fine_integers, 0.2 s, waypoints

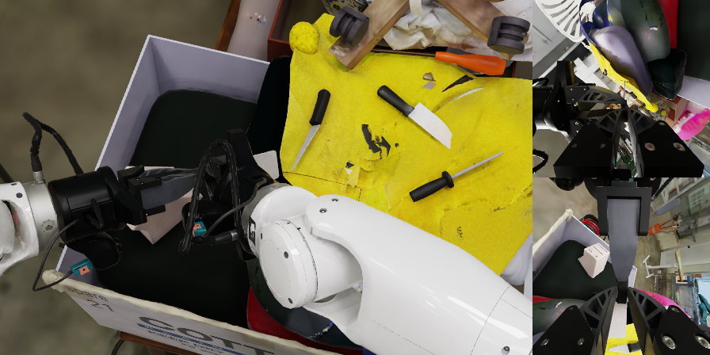R 510 121 470, 47 60 -65, 66 25 71, 15. L 495 150 474, 59 -75 -29, 45 60 -66, 12. Camera 174 -26 1258, 40 10 -91, 25 -97 0
50986,12135,46985,13621,23873,12553,1525,49496,14966,47405,1505,20281,-11153,1163

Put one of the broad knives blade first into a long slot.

50912,12136,46957,13628,23877,12555,0,49668,15160,47474,1441,20263,-11087,0
